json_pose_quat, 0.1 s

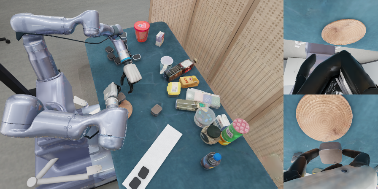R 279 -7 105, 38 9 -92, -22 98 0, 46, tips 8 92 122, -3 130 144, -13 80 91, -31 83 85, -46 81 73. L 338 42 110, -65 -21 -73, 31 -95 0, 61, tips 14 88 125, 30 139 139, 33 73 86, 42 80 64, 58 79 56. Camera 252 -503 907, 17 50 -85, 95 -32 0
{"right": {"position": [0.279, -0.007, 0.105], "rotation": [0.197, -0.106, 0.974, 0.024], "gripper": 0.046, "thumb": [0.008, 0.092, 0.122], "index": [-0.003, 0.130, 0.144], "middle": [-0.013, 0.080, 0.091], "ring": [-0.031, 0.083, 0.085], "little": [-0.046, 0.081, 0.073]}, "left": {"position": [0.338, 0.042, 0.110], "rotation": [0.058, 0.920, 0.144, -0.360], "gripper": 0.061, "thumb": [0.014, 0.088, 0.125], "index": [0.030, 0.139, 0.139], "middle": [0.033, 0.073, 0.086], "ring": [0.042, 0.080, 0.064], "little": [0.058, 0.079, 0.056]}}

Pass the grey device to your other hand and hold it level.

{"right": {"position": [0.267, -0.004, 0.108], "rotation": [0.196, -0.103, 0.975, 0.022], "gripper": 0.026, "index": [-0.002, 0.131, 0.144]}, "left": {"position": [0.328, 0.025, 0.110], "rotation": [0.056, 0.921, 0.139, -0.358], "gripper": 0.069}}
